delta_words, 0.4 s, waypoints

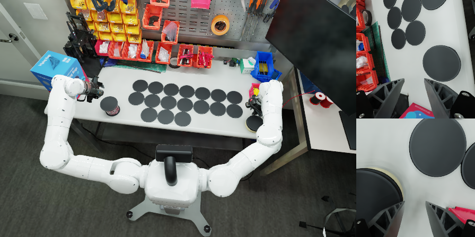R 510 1150 680, -1 100 9, -16 -9 98, 32. L -427 980 711, 19 85 50, -31 53 -79, 32. Camera 1202, 2 88 48, 100 -2 0

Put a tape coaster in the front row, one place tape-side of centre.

R right 17 up 28 near 109 tipaway 25 tipleft 4 open 1 L right 0 open 1
